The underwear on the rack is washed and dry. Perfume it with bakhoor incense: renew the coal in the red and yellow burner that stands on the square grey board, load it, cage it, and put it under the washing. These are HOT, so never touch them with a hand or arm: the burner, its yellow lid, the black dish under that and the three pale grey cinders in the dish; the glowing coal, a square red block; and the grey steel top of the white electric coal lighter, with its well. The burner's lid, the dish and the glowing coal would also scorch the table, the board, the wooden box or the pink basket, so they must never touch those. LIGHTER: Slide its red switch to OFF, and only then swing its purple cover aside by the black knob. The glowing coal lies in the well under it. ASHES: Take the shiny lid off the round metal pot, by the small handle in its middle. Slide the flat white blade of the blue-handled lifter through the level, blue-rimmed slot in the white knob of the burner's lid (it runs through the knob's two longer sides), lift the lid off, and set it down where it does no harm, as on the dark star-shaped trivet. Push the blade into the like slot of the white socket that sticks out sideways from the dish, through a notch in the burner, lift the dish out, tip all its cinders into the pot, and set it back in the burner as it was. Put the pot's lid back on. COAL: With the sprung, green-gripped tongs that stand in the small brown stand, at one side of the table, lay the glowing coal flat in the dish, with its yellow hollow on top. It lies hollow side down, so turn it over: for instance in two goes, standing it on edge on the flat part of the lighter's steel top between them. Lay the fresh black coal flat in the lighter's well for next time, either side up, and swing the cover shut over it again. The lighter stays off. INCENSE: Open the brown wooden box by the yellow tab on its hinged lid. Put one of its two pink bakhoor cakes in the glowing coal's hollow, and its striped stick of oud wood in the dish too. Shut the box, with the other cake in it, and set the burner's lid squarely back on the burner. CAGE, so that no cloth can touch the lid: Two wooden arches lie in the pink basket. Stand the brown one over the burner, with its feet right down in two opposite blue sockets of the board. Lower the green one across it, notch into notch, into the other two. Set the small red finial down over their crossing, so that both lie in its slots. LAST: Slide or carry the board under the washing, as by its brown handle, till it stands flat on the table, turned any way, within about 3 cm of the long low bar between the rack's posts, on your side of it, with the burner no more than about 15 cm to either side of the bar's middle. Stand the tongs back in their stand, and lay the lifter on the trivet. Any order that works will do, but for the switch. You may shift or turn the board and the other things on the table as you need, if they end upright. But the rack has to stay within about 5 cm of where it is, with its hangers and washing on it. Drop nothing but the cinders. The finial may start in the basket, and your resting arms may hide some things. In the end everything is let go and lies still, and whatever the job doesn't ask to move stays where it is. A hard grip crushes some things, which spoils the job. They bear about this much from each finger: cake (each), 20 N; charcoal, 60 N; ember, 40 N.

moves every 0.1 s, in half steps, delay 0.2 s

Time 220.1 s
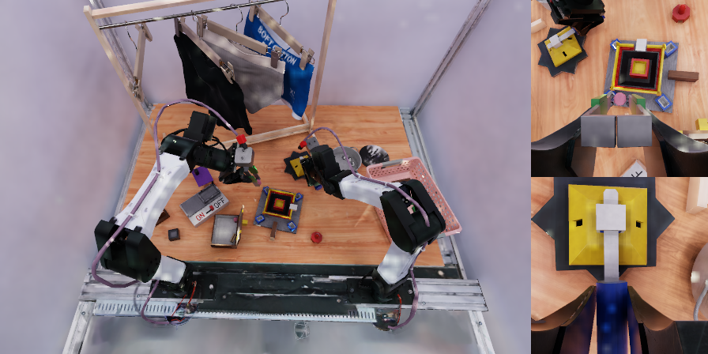C560 R540731389479567571592488538025 L494684359585552501492516402036

L552546510489492511490
L545548511489490511490
L545550508489492511490
L533538510494494508490
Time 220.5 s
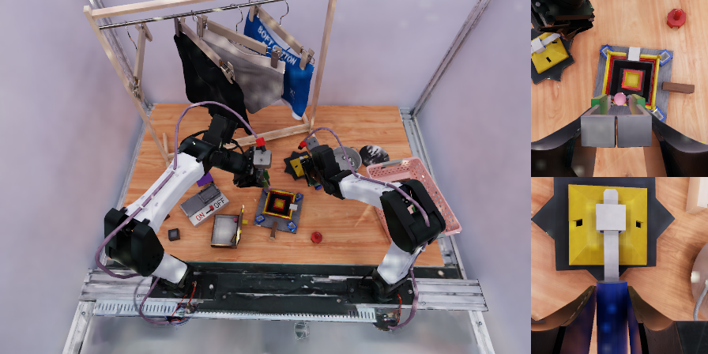C560 R540731389479567571592488538025 L502691357582557498491509401036

L527530513496494507490
L523524514497494506490
L524524510497494506490
L523524508499496504490
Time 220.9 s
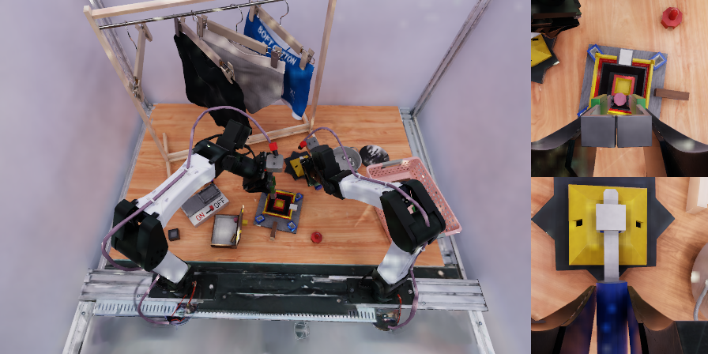C560 R540731389479567571592488538025 L505695356580560496492504400036

L518520510500496503490
L517518511500496503490
L518518513
L518520510500498503490
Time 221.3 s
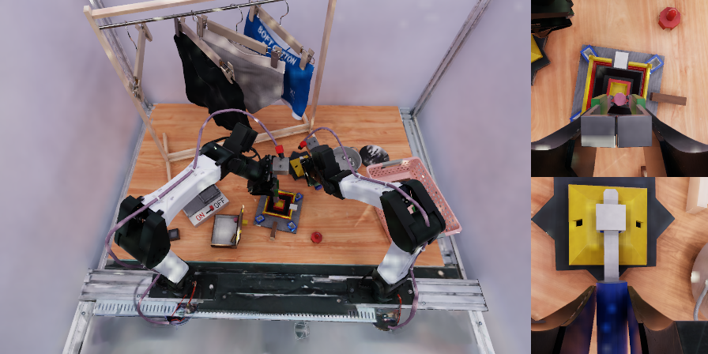C560 R540731389479567571592488538025 L508699355578563495493501400036

L517518511500498503490
L513514513
L509508514
L507502516
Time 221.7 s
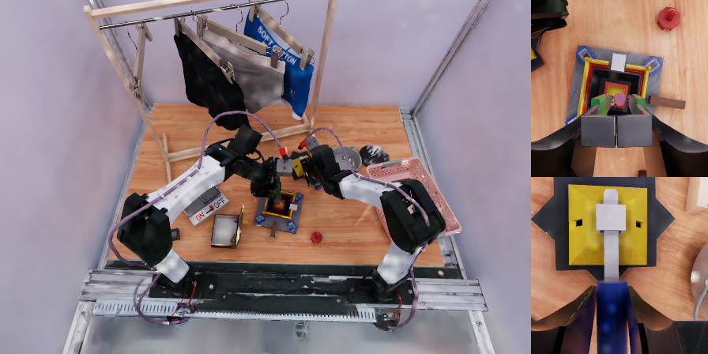C560 R540731389479567571592488538025 L510701354577564494493499400036

L507500513
L507500513
L507500513
L507502513
